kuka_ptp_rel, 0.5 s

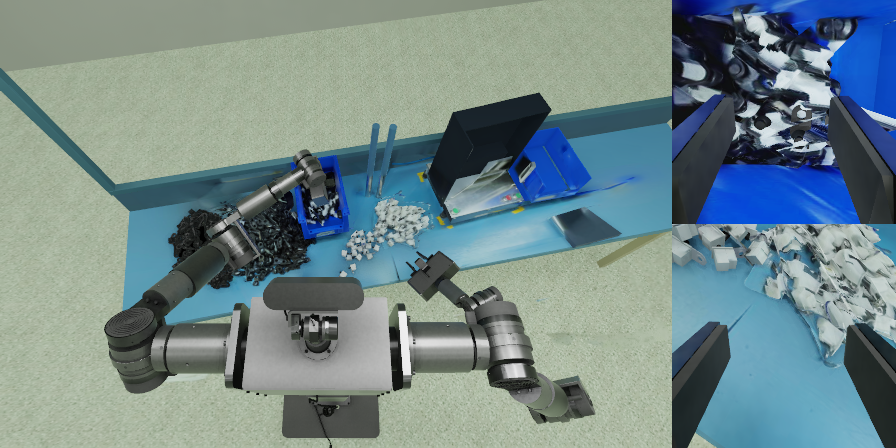R joints 81 -51 -94 -125 40 52 -25, 357 -307 115, 73 36 -59, 62 -71 33, 44. L joints -143 -108 147 -60 -31 89 20, 602 14 168, 20 -17 -97, -97 -19 -16, 35. Camera -121 -38 1332, 45 1 -89, 0 -100 -1

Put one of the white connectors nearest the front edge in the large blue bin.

R: PTP_REL {A1 33.53, A2 -8.14, A3 -17.05, A4 3.19, A5 9.25, A6 37.97, A7 -19.83}
R: GRIP(42.9)
L: PTP_REL {A1 6.62, A2 12.85, A3 -0.56, A4 -34.41, A5 -2.71, A6 18.06, A7 -8.98}
L: GRIP(35.6)
